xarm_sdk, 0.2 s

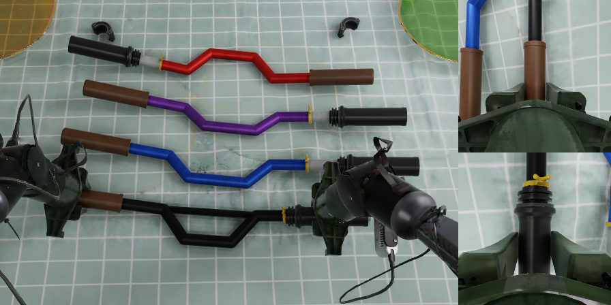R 274 -151 34, 14 11 -98, 99 -4 14, 33. L 306 251 40, 19 -12 -98, -97 11 -20, 31. Camera 0 8 858, 43 -1 -90, -1 -100 1
right.set_servo_cartesian([273.8, -151.2, 33.7, 171.8, -6.4, 88.7])
right.set_gripper_position(278)
left.set_servo_cartesian([306.0, 250.6, 40.3, -168.5, -5.6, -97.8])
left.set_gripper_position(263)

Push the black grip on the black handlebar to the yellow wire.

right.set_servo_cartesian([273.6, -138.7, 33.7, 170.8, -6.9, 91.6])
right.set_gripper_position(153)
left.set_servo_cartesian([304.2, 240.8, 41.2, -168.5, -7.2, -96.9])
left.set_gripper_position(154)
